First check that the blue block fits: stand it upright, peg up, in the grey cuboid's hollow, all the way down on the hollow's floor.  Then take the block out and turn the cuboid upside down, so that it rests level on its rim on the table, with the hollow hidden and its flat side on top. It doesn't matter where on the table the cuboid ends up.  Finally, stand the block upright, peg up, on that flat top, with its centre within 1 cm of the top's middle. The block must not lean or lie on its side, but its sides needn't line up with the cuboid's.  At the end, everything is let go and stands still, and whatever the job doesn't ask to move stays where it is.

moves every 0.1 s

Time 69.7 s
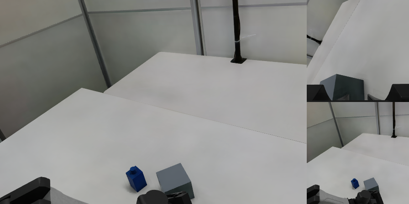C532 R483679387566539565520574435035

R507466508504500492500
R505478506503500495500
R502493503
R501502501
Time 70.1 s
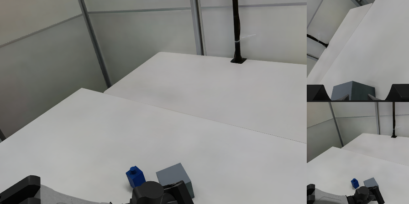C532 R485671389568533566525573437035

R500503501
R500503500
R500503500
R500503500
R500504500
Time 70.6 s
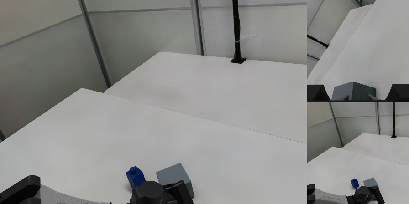C532 R485671389568533566525574437035

R500504500
R499505500
R499506500
R499506500
R499506500
R499506500
R499506499
R499506499
